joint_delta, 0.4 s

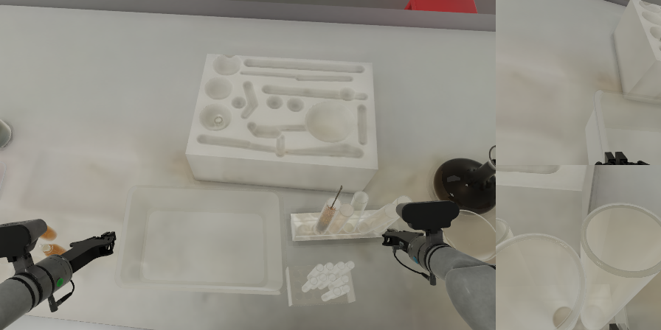R joints 10 107 -93 -95 -153 -71 183, 394 -279 55, 46 6 -88, 14 -99 0, 3. L joints 25 -96 77 123 122 68 -187, 295 343 156, 61 -14 -78, 7 -97 22, 5. Camera 149 17 860, 44 7 -90, 11 -99 -2

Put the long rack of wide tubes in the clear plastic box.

R499499500498503503499497 L500500500500500500500499
